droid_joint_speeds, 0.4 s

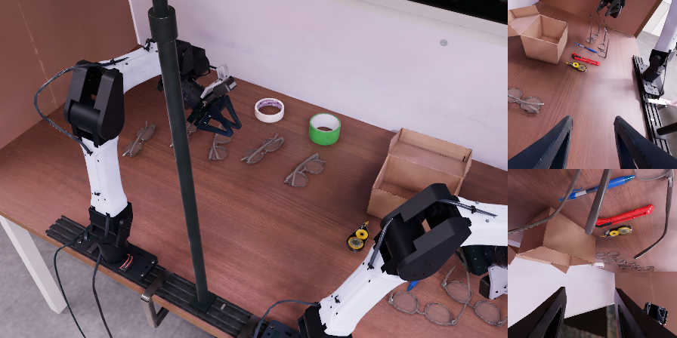R joints -52 114 98 -91 -45 64, 295 -431 190, 42 60 -68, -83 55 -3, 45. L joints 1 98 84 -79 63 76, 300 106 257, -1 -89 -45, -96 -12 27, 40. Camera -430 -374 1021, 60 35 -72, 50 -87 0

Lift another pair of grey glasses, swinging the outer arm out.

[0.42, -0.05, 0.17, -0.04, 0.16, -0.02, 0.52, 0.00, 0.00, 0.00, 0.00, 0.00, 0.00, 0.58]
